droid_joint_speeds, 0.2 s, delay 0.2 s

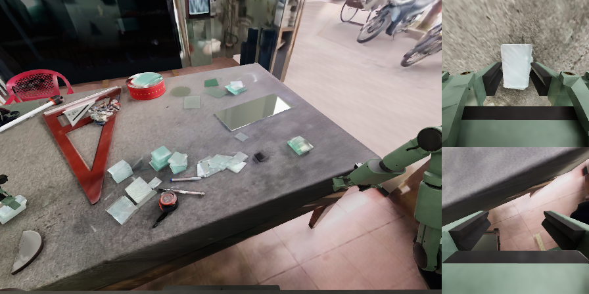R joints 115 -72 -64 -118 25 134 6, 496 -458 83, 26 0 -97, -2 -100 0, 75. L joints 80 41 -95 -80 -57 97 17, 469 783 37, 0 1 -100, -37 -93 -1, 44. Torso joints 551. Base. Camera 106 0 679, 71 0 -70, 0 -100 0

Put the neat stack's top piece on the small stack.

[0.00, 0.00, 0.00, 0.00, 0.00, 0.00, 0.00, 0.00, 0.00, 0.00, 0.00, 0.00, 0.00, 0.00, 0.00, 0.24, 0.000, 0.000, 0.000, 0.00]
